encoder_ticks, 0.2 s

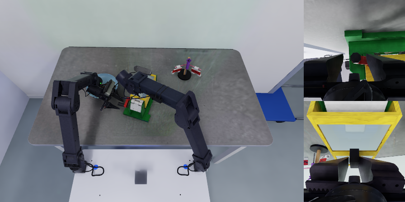R joints 49 126 111 -56 44 60, 408 -10 167, 66 -23 -71, 33 94 0, 16. L joints -6 123 85 -69 56 117, 330 126 74, -27 -80 -53, 94 -34 5, 46. Camera -166 -34 928, 52 -2 -85, -1 -100 2
2606,3483,3310,1405,2551,2735,16,1979,3452,3015,1261,2685,3379,46

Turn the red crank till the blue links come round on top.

2604,3502,3303,1368,2507,2734,1,1972,3451,3009,1282,2698,3365,42
